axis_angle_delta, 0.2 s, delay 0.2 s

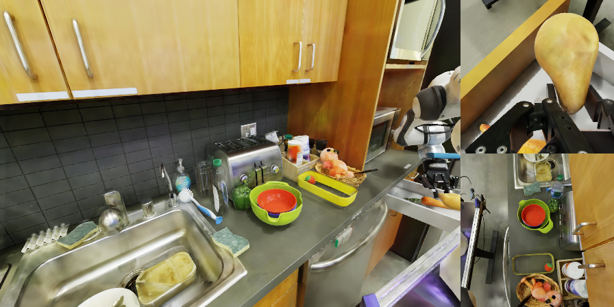R 217 -535 119, -49 42 -76, 67 74 -2, 35. Camera -16 584 630, 85 -39 -35, -44 -90 -6

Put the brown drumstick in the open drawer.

position: 0.4 -0.5 -4.5; rotation: 0.44 -0.68 0.59 1.8; gripper: 0.0
